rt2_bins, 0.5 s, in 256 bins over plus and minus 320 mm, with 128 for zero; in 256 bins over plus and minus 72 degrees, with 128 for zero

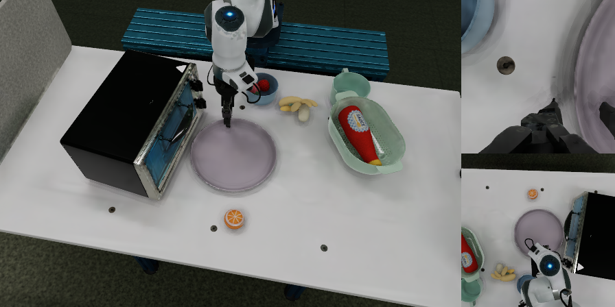R 393 -27 24, -2 0 -100, 100 9 -2, 38. Camera 1101 99 918, -54 -9 -84, -16 99 -1

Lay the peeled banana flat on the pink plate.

0 127 130 138 128 128 128 138
